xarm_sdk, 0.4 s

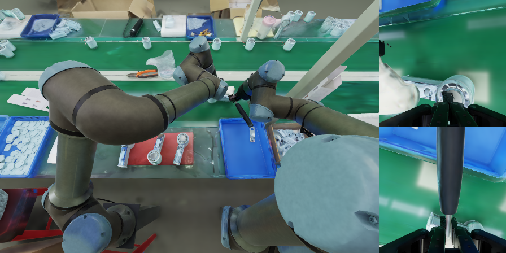R 583 -223 104, 31 11 -94, -34 94 0, 9. L 658 -124 70, 0 -34 -94, 0 94 -34, 1. Camera 108 4 760, 43 1 -90, 3 -100 0
right.set_servo_cartesian([582.7, -223.4, 103.7, 179.9, 19.2, -160.0])
right.set_gripper_position(87)
left.set_servo_cartesian([657.8, -123.6, 70.5, -160.0, -0.2, 179.9])
left.set_gripper_position(7)

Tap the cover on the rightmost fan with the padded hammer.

right.set_servo_cartesian([583.0, -224.0, 103.9, 179.9, 19.3, -159.9])
right.set_gripper_position(1)
left.set_servo_cartesian([657.6, -123.5, 68.0, -160.0, -0.3, 180.0])
left.set_gripper_position(3)
